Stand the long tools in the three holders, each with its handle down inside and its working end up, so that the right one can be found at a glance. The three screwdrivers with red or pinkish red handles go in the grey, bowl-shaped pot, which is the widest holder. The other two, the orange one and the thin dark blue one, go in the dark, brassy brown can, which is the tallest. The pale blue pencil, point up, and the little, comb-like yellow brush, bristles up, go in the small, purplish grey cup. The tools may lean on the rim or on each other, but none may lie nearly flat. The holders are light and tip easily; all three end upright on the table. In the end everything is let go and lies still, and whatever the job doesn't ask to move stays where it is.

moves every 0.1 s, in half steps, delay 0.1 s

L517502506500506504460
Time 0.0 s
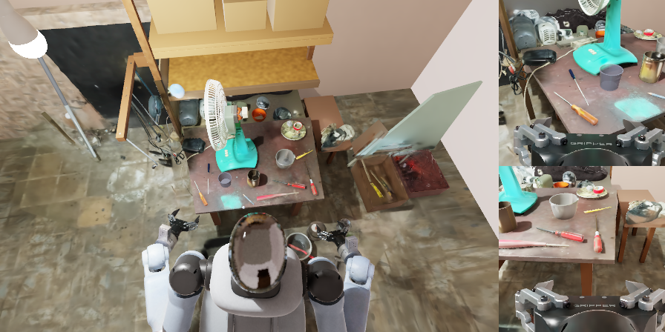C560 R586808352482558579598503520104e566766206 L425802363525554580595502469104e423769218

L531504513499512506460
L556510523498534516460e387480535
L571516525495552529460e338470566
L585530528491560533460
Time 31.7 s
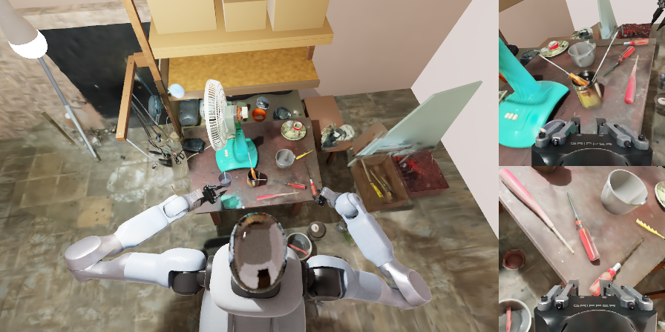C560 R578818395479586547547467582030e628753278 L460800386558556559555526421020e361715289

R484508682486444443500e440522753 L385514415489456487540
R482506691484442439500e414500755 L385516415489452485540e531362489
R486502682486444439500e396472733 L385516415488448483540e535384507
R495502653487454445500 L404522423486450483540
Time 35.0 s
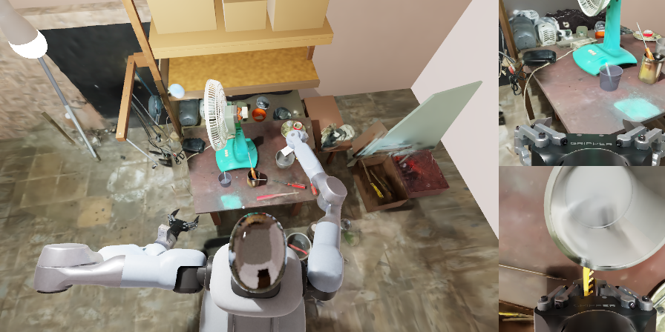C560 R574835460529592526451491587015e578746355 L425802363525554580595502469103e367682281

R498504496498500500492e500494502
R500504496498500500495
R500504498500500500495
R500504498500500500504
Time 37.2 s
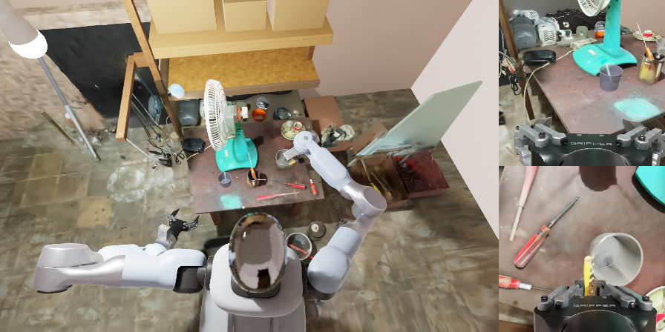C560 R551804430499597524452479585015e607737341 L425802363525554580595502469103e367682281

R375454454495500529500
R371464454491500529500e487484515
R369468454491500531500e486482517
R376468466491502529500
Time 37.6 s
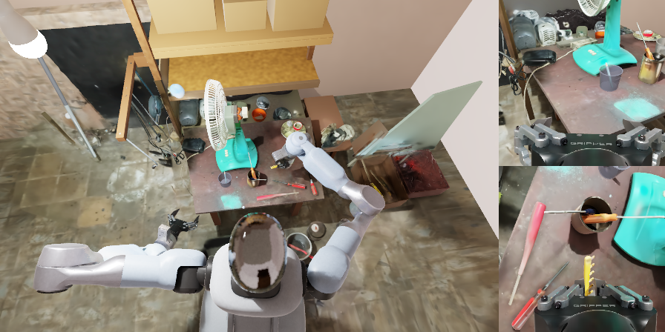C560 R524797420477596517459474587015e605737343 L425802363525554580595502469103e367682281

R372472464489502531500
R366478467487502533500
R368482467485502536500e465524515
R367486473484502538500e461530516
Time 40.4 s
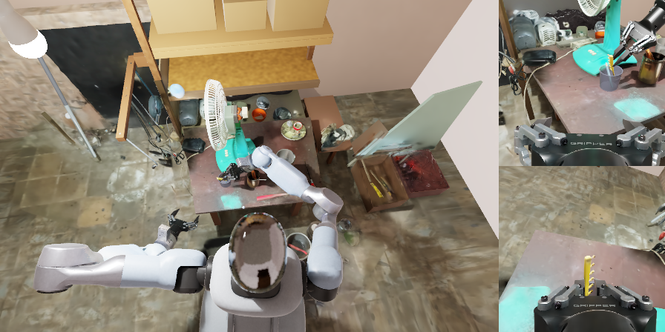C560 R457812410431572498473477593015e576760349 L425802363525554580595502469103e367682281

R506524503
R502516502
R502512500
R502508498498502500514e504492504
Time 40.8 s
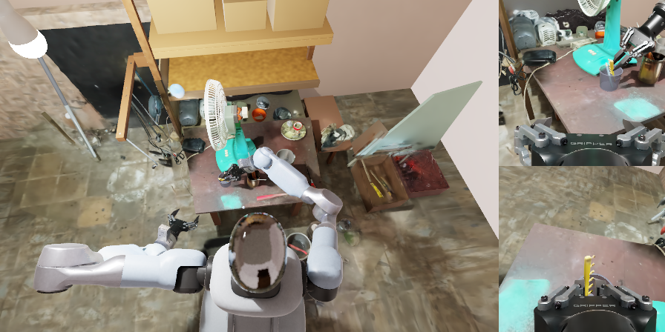C560 R457815411431572498473477594016e576760349 L425802363525554580595502469103e367682281

R500506498498500500512e506490503
R504504502500500498509
hold
hold
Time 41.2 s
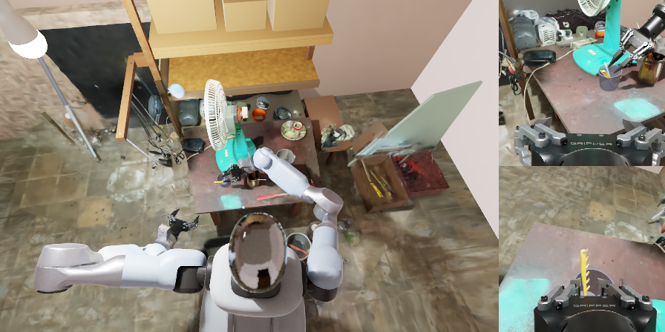C560 R458816411431572498474477594026e576759349 L425802363525554580595502469103e367682281

hold
hold
hold
R514486497
R528474497
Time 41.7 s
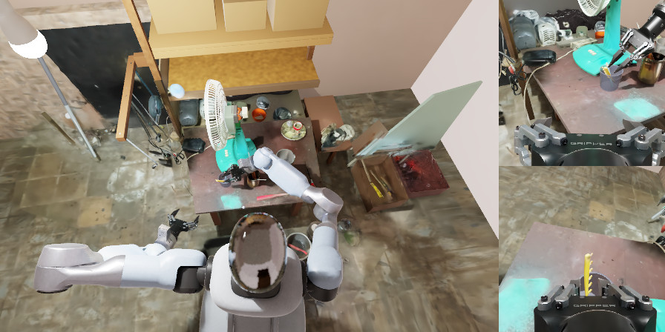C560 R459815410431572497473478594026e581759347 L425802363525554580595502469103e367682281

R557468468513508491500
R578468436522516482500
R587482399520512480500
R590498391516510480500
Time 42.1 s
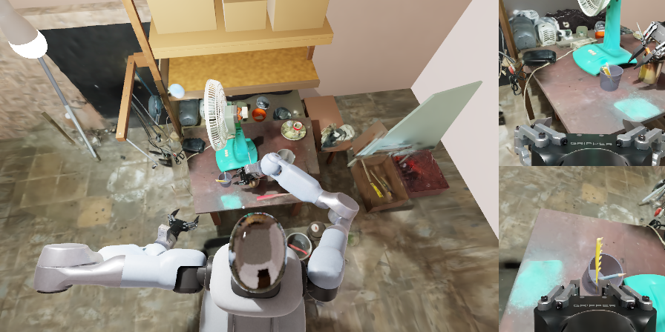C560 R475811402440579513481471594026e595757340 L425802363525554580595502469103e367682281

R605514403508510483506
R610520413503506486506
R620528436496506484505e575488420
R626532450491506487500e565484421
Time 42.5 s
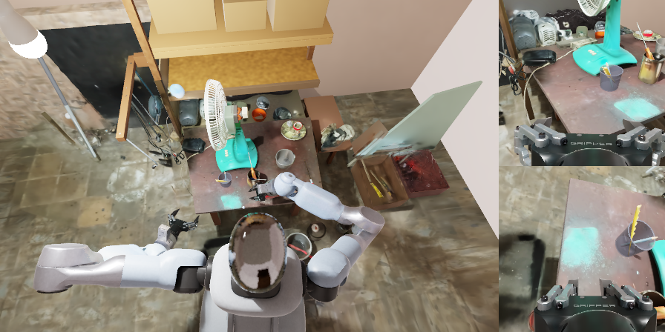C560 R500816385452586518483471594031e614754325 L425802363525554580595502469103e367682281

R631532479481506488500
R635532505472502485500
R620522555471500487500
R603518584467500489500
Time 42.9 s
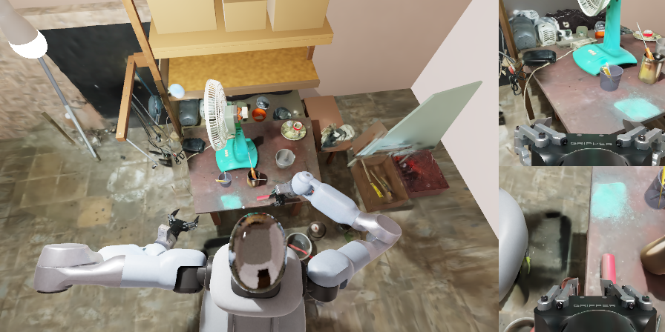C560 R527823385461592497480495598032e619749321 L425802363525554580595502469103e367682281

R562512580479502492500
R534510565494504497500
R513508529
R507502511
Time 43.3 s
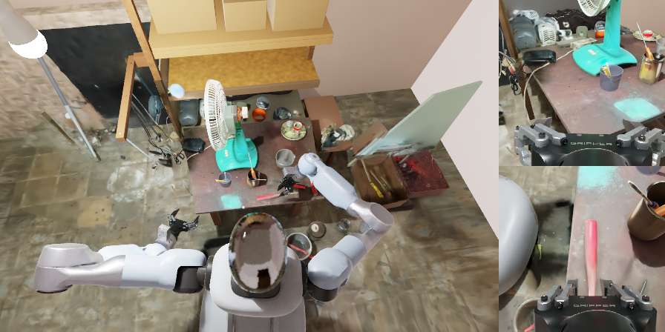C560 R533825395463593492481501598032e616747327 L425802363525554580595502469103e367682281

hold
hold
R498514504
R499528506
R496542502
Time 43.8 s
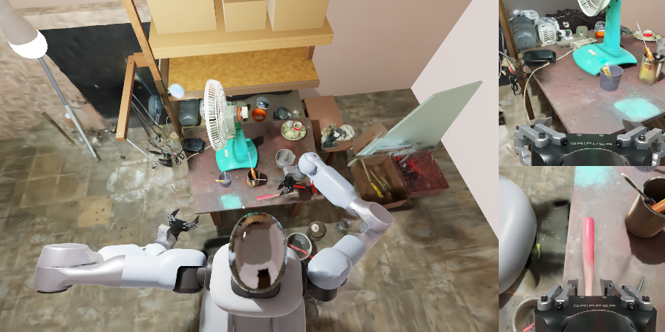C560 R533827395463593492481501598032e615748328 L425802363525554580595502469103e367682281

R496546498
R496536498e497496506
R498524500e499490506
R502510504
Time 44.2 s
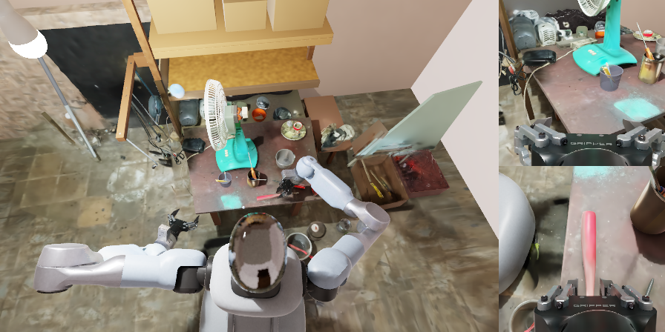C560 R532834395463593491481502598032e614749329 L425802363525554580595502469103e367682281

R500506504
R498504502502500500468
R500504502502500500468
R500504500500500500479
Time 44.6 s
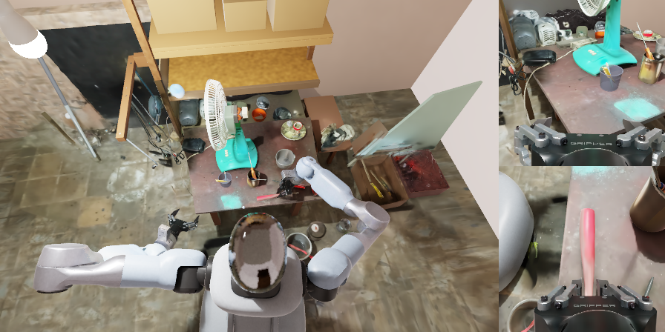C560 R532835395463593492481501598017e614748329 L425802363525554580595502469103e367682281

R500504500500500500484e500490504
R500504500500500500484e500490504
R504504500500500498484
R504502500
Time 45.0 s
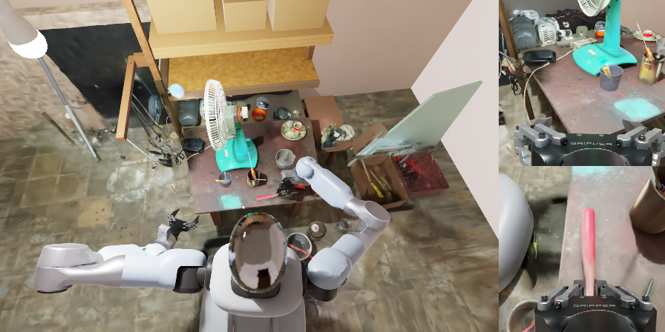C560 R531835395463593492481501598017e614748329 L425802363525554580595502469103e367682281

R504502500
R502502500
hold
hold
hold
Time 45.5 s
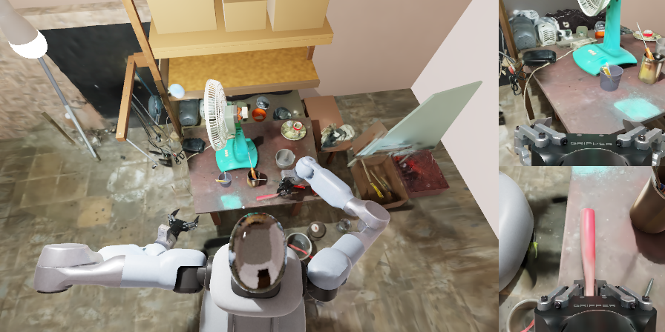C560 R532835395464593492481501598017e614746330 L425802363525554580595502469103e367682281

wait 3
R502482500
R502460500
R522434538518488496490
R534416579537476492490
R548414602545470488490
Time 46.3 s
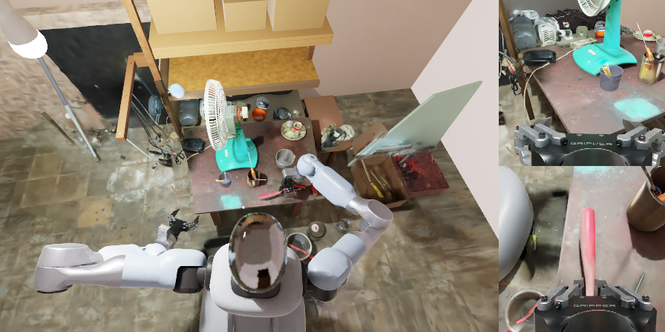C560 R538826402469595500473491596017e616742330 L425802363525554580595502469103e367682281

R549418608547468485490
R551420612545470486490
R553422611541472486490
R553424613541474486490
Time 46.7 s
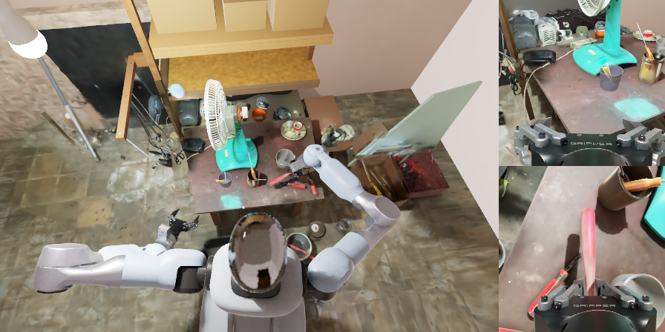C560 R550812424478595524450468580017e618735330 L425802363525554580595502469103e367682281

R551424616541476484490
R550428618540472482490
R544430620542468482490e491500511
R537444611542470480490e491510509
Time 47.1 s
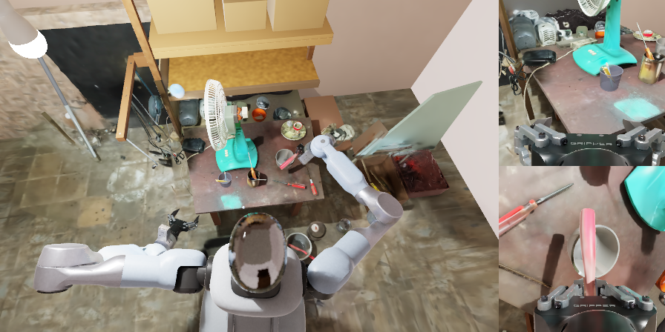C560 R562799449484586548428457555017e618731332 L425802363525554580595502469103e367682281

R528456600538472482490
R513480567523480490490
R508494543512490497490
R498492524506496499490
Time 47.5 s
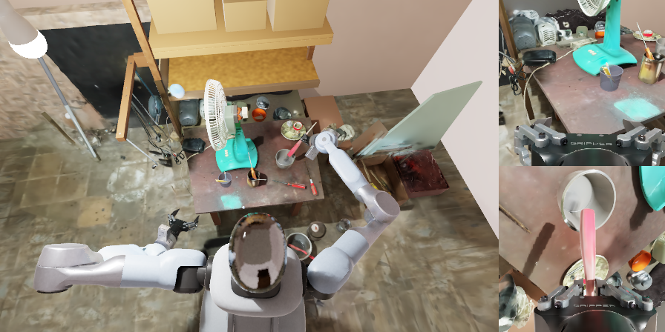C560 R567796464485578561417456535017e616732334 L425802363525554580595502469103e367682281

R495490509
R492486505
R492486505
R492486505
R492486505
R494488503
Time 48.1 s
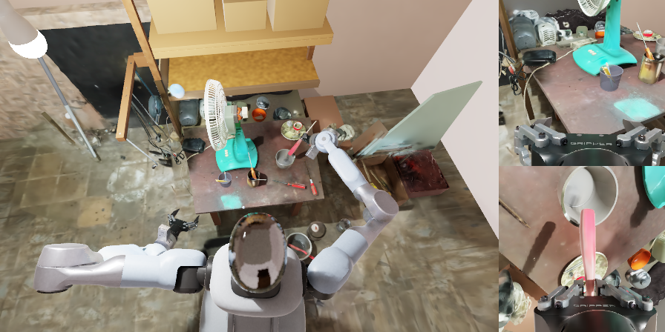C560 R567796464485577561417456535017e615732334 L425802363525554580595502469103e367682281

R494492503
R496494500
R498496500
hold
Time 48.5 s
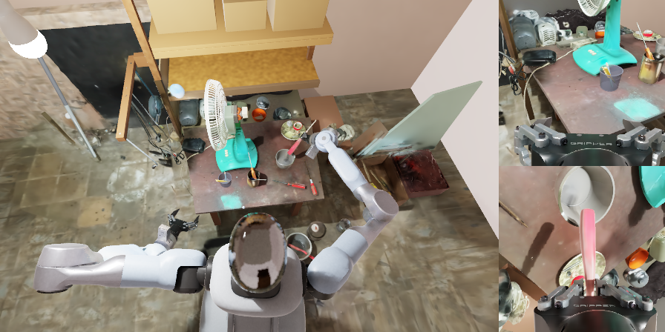C560 R566795465484577562417455534017e615732334 L425802363525554580595502469103e367682281

hold
hold
R489518493498500504490
R481536488497500506490
R472566477
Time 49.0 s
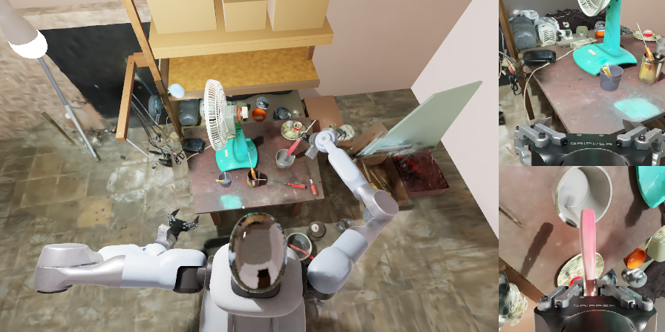C560 R565797464482577561418454535017e615734334 L425802363525554580595502469103e367682281

R463580469
R463574467
R469558475
R483536486
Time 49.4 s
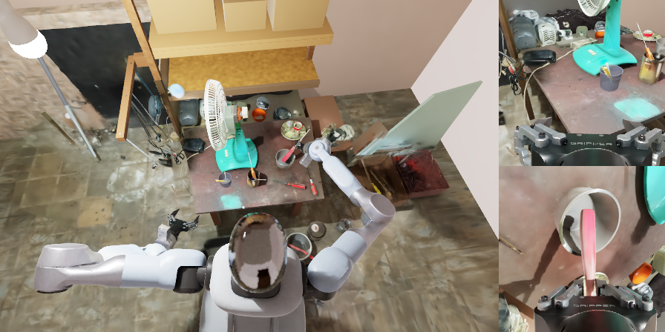C560 R559810459482577561419453535017e615738333 L425802363525554580595502469103e367682281

R487528489
R491516493
R495512494
R498510496500500500518e498512498
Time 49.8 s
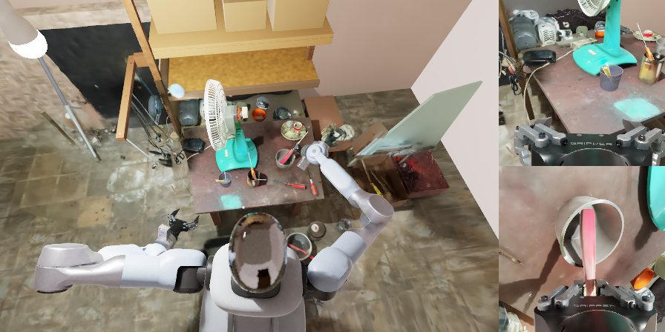C560 R557812458482577561419453535017e615740333 L425802363525554580595502469103e367682281

R500510496500500500518e498512498
R498508496498500500515
R499510494498500498505
R499512494
